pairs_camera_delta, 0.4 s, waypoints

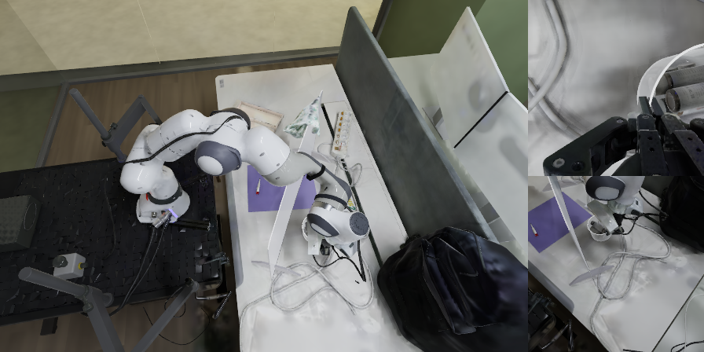R 219 263 1148, -18 36 92, 3 -93 37, 5. Camera 1185, 0 -53 -85

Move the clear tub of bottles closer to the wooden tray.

position x=+9 y=-89 z=-125 rotation rx=+0.1 ry=+0.4 rz=-0.2 grip=-5
